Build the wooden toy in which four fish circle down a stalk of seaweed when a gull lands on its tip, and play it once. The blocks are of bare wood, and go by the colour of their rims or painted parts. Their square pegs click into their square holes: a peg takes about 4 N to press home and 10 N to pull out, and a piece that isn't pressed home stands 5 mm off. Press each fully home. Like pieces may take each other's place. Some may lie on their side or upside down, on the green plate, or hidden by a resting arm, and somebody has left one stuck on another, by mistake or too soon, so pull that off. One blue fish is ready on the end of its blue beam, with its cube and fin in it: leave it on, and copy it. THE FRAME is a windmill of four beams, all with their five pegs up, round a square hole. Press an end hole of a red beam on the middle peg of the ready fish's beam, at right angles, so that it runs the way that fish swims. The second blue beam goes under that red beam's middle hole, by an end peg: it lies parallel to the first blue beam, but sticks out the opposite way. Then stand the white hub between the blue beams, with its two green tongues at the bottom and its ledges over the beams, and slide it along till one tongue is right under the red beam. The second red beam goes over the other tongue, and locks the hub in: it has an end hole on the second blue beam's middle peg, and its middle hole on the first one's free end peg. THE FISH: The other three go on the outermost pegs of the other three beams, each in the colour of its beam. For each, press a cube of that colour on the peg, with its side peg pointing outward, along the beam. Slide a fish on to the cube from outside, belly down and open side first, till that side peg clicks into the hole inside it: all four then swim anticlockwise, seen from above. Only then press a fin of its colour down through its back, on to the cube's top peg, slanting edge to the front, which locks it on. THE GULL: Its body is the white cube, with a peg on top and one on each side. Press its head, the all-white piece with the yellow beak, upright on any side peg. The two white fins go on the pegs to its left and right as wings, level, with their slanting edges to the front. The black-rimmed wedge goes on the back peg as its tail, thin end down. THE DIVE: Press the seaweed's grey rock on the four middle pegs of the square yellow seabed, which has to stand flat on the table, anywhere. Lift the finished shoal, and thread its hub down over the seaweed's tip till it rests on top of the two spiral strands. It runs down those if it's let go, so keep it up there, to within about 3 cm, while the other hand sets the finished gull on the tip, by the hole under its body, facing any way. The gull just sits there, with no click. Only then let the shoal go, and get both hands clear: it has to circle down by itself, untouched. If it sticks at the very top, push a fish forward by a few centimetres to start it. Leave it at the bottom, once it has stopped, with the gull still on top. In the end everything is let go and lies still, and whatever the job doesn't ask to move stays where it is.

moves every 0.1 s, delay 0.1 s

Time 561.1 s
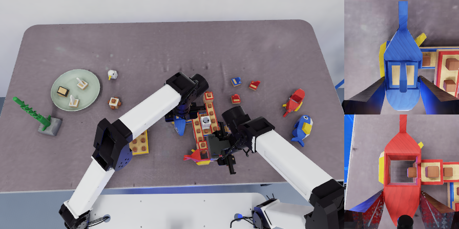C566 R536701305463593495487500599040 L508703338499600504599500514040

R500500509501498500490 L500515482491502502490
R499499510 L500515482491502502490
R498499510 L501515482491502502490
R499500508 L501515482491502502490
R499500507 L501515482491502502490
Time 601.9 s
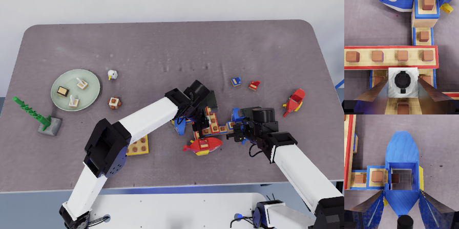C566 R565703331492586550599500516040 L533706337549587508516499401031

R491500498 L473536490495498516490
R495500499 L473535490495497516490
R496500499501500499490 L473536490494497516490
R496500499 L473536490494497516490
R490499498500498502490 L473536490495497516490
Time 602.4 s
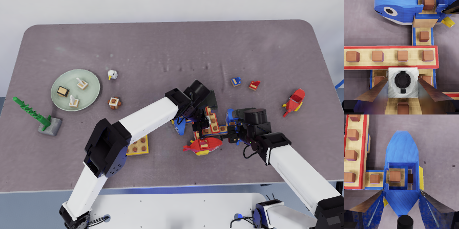C566 R560703330491586550599500516040 L533706337549587507516499401031

R486498497499497505490 L473535490495497516490
R480498495499494508490 L473535490495497516490
R475498494498492510490 L473536490495497516490
R470497493498490513490 L473536490495498516490
R463496491498487515490 L473536490495498516490
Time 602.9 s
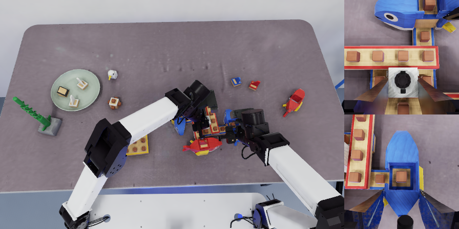C566 R558703329490586550599502517040 L533706337549587508516499401031

R460496490497486516490 L473536490495497516490
R457496490497485517490 L473536490495497516490
R458496490497486518490 L474535490495497516490
R459496490497486517490 L474535491495497516490
R459496490497486517490 L474536490495497516490
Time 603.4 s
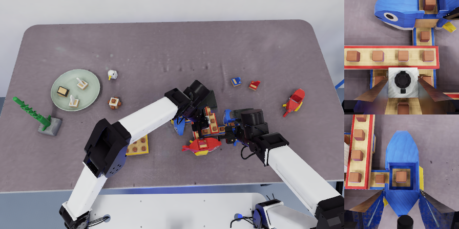C566 R558703329490586550599502516040 L532706337548587507516500401031

R460496490497485517490 L474536490495497515490
R460496490497485517490 L475536491495497515490
R460496490497485517490 L475535491495497515490
R460496490497486517490 L476535490495497515490
R460496490497486517490 L476535490495497515490
R485498496499494506490 L475535491495497515490
R509500501501503496490 L475535491495497515490
R507500501500502497517 L475536490495497515490
R504500500500501498517 L475536490495497515490
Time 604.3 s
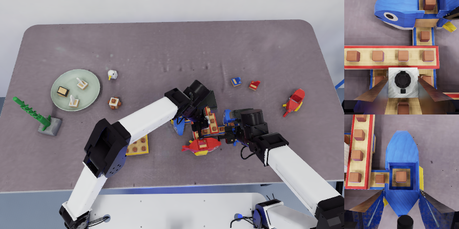C566 R558703329490586550599502516041 L532706337548587507516500401031

R503500500500500498515 L476535491495497515490
R503501499 L476535491495497515490
R503501499 L475536491495497515490
R503501498 L475536490495497515490
R502501498 L476535490495497515490
R502501498 L476535490495497515490
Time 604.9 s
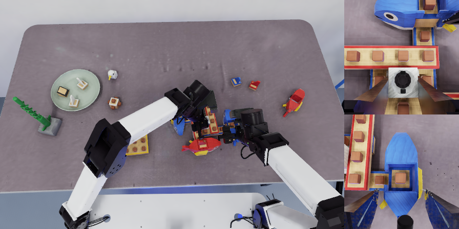C566 R558703329490586550599501516056 L532706337548588507516500401031

R502501499 L475535491495497515490
R501501499 L475536491495497515490
L475536491495497515490
L475535491495497515490
R500497495 L476535490495497515490
R499494492499500501500 L476535490495497515490
R504485490500501501500 L475536491495497515490
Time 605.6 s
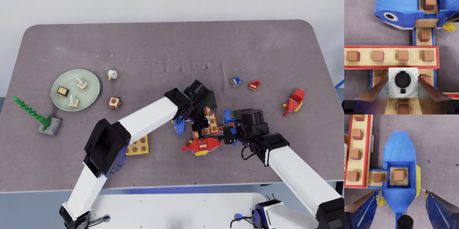C566 R559702328491586550599500516056 L532706337548588507516500401031

R508478490501502501500 L475536491495497515490
R524478505505508501509 L475535491495497515490
R539485517508514500508 L476535491495497515490
R553493530511519499505 L476535490495497515490
R560497539514522498500 L475536490495497515490
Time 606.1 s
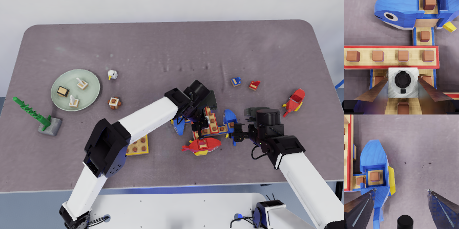C566 R570695330498583556600500503063 L532706337548588507516500401031

R566501542514523498500 L475536491495497515490
R566501541514523497500 L475535491495497515490
R566500541514524497500 L476535490495497515490
R566499541514524496500 L476535490495497515490
R563500538513524496500 L475536491495497515490
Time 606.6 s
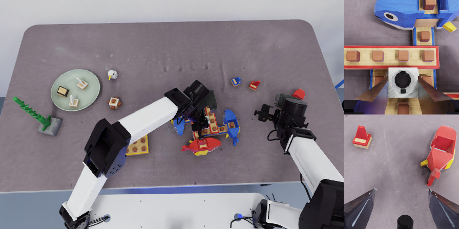C566 R601697347526571565594498466064 L532706337548588507516500401031

R559501535512522496500 L475536491495497515490
R543501526509516498500 L475535491495497515490
R529501518506511499500 L476535490495497515490
R514500510503505500500 L476535490495497515490
R505501505 L475536491495497515490
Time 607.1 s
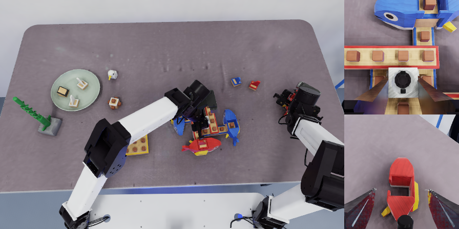C566 R622699359546562564582499442064 L532706337548588507516500401031

R501500502 L475536491495497515490
L475535491495497515490
L476535491495497515490
L476535490495497515490
L475536490495497515490
L475536491495497515490
L475535491495497515490
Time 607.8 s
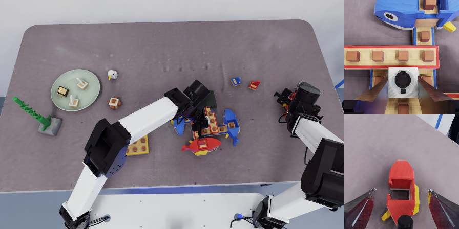C566 R622699360546561564581500441064 L532706337548588507516500401031

L475535491495497515490
L476535490495497515490
R503503504 L476535490495497515490
R505506507501501500500 L475536491495497515490
R509512513 L475536491495497515490
R513515517 L476535491495497515490
R513515517 L476535490495497515490
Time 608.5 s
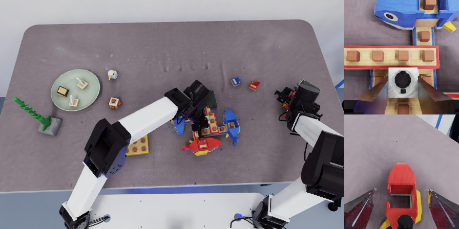C566 R625702363547561564580500440064 L532706337548588507516500401031

R510513514 L475536490495497515490
R506509510 L475536491495497515490
R504506506 L475535491495497515490
R501503503499500499460 L476535491495497515490
R500501501499500499460 L476535490495497515490
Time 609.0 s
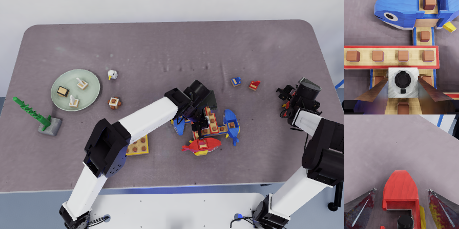C566 R629707368547561564580501440058 L532706337548588507516500401031

R500501500499500499460 L475536490495497515490
R500502499499500500461 L475536491495497515490
R500502499499500500461 L475535491495497515490
R500502499499500500461 L476535490495497515490
L475536490495497515490
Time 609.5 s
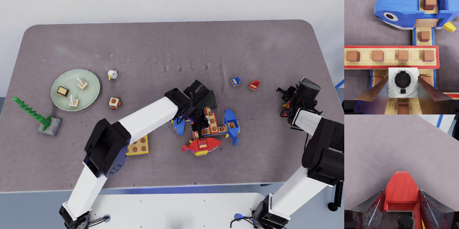C566 R629707369548561564579501439041 L532706337548588507516500401031

L475536491495497515490
L475535491495497515490
L476535490495497515490
R499498498498499500490 L476535490495497515490
R498494497 L475536491495497515490
R488484497494492500490 L475535491495497515490
R479473498491486500490 L476535491495497515490
R460465502487472499490 L476535490495497515490
R445465503483461498490 L475536490495497515490
